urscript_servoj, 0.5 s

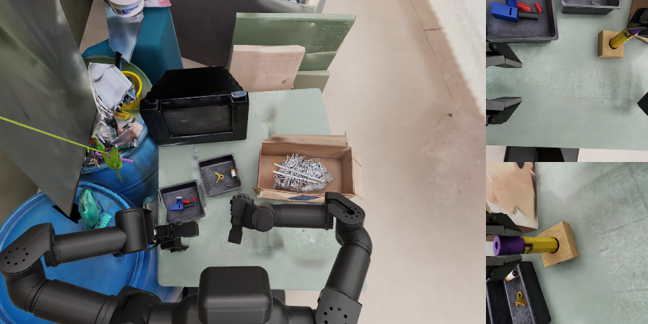R joints -74 -29 100 -112 48 12 83, 411 -30 108, 41 -10 -90, 19 98 -2, 26. L joints 56 107 36 -147 62 50 -10, 250 191 132, 6 -33 -94, -99 -17 -1, 41. Camera 76 -7 1314, 38 -1 -92, 2 -100 2
servoj([-1.2841, -0.5046, 1.7517, -1.9585, 0.8423, 0.2110, 1.4550]) # right
rq_move(193) # right
servoj([0.9796, 1.8594, 0.6288, -2.5696, 1.0785, 0.8702, -0.1745]) # left
rq_move(157) # left

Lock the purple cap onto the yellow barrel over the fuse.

servoj([-1.2335, -0.4811, 1.8433, -2.0150, 1.0462, 0.3421, 1.5057]) # right
rq_move(255) # right
rq_move(154) # left
